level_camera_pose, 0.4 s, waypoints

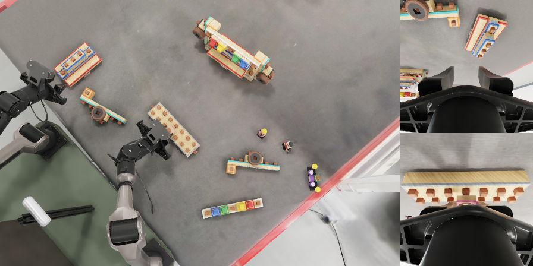R -120 1423 204, 47 76 45, -68 -1 74, 30. L -472 1285 354, 33 79 52, -84 0 54, 44. Camera 1498, 0 99 14, 100 0 0
R470856301547576545432499574030 L382821338533579552416500554044

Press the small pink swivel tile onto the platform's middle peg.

R470859301547577544432500573018 L382821338533579552416500554045
